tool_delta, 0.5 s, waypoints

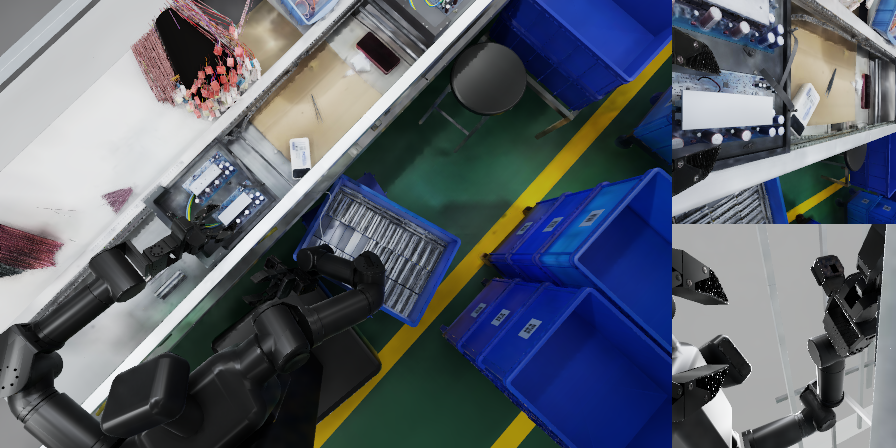R -245 970 -100, -56 -83 -5, -42 34 -84, 36. L -337 1043 119, 54 65 54, 71 0 -70, 38. Camera 1828, 0 100 9, 100 0 0

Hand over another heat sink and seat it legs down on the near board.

R500500500500500500501 L495500503500500500462
